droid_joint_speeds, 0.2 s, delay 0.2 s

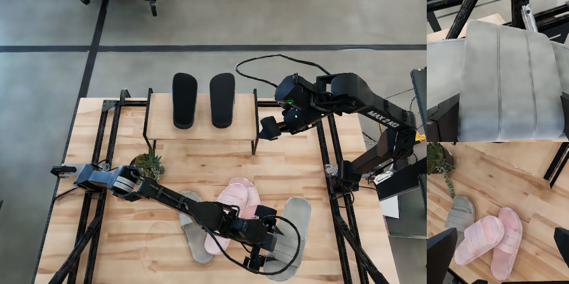R joints -11 87 111 -87 -2 55, 57 -151 343, 5 45 -89, 42 -82 -39, 79. L joints -20 140 122 -16 -4 6, -229 -173 162, -23 -81 -54, -93 34 -12, 65. Camera -303 15 1047, 43 0 -90, 0 -100 0

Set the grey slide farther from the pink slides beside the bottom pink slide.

[0.00, 0.00, 0.00, 0.00, 0.00, 0.00, 0.00, -0.02, 0.30, 0.19, 0.02, -0.32, -0.38, 0.57]
